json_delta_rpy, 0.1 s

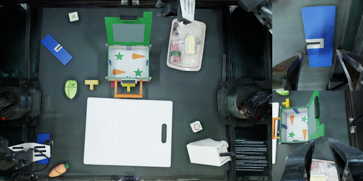R 280 -91 269, -6 65 -76, 100 -1 -8, 25. L -169 359 12, -1 0 -100, -4 100 0, 61. Camera -4 -6 856, 7 -2 -100, 0 -100 2

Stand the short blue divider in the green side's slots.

{"right": {"position": {"x": 0.7, "y": -0.5, "z": 0.7}, "rotation": {"roll": 0.2, "pitch": -0.2, "yaw": -0.1}, "grip": 0.41}, "left": {"rotation": {"roll": 0.5, "pitch": -0.3, "yaw": 0.3}, "grip": 0.59}}
